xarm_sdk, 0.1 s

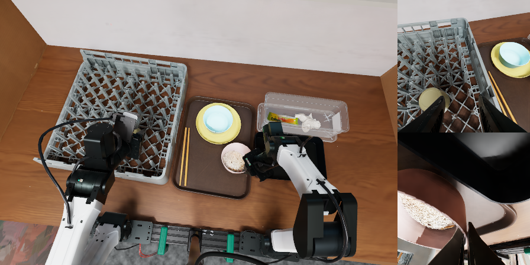R 240 -158 65, -11 37 -92, -81 -57 -13, 4. L 293 210 232, 78 -19 -59, -24 -97 -1, 38. Camera 41 7 899, 37 2 -93, 10 -100 2
right.set_servo_cartesian([240.2, -158.2, 65.3, -172.1, 21.2, -52.1])
right.set_gripper_position(36)
left.set_servo_cartesian([293.3, 209.6, 231.5, -179.4, -53.9, -14.6])
left.set_gripper_position(349)

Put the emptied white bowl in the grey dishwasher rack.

right.set_servo_cartesian([265.6, -151.5, 119.4, -166.2, 16.4, -46.7])
right.set_gripper_position(0)
left.set_servo_cartesian([293.1, 209.6, 231.4, -179.4, -53.9, -14.6])
left.set_gripper_position(339)
